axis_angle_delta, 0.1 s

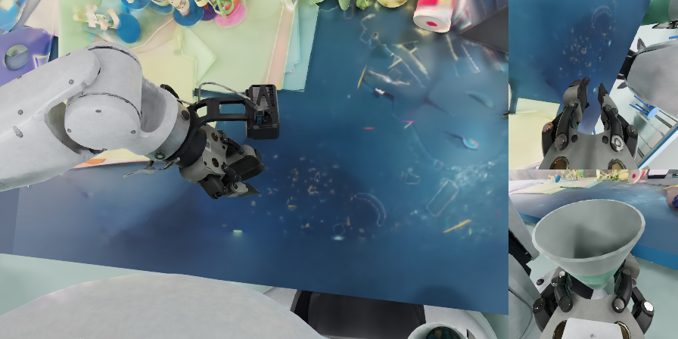R 45 -171 -12, 88 44 -20, 43 -90 -8, 80. L 248 74 112, -27 -37 -89, -89 -25 37, 15. Camera 157 -200 861, 14 33 -93, 6 -94 -33

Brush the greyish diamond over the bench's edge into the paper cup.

right position: -0.1 -0.2 5.5; rotation: 0.62 -0.52 0.58 0.8; gripper: 7.8
left position: 0.0 0.0 0.0; rotation: -0.13 -0.35 -0.93 0.2; gripper: 1.5
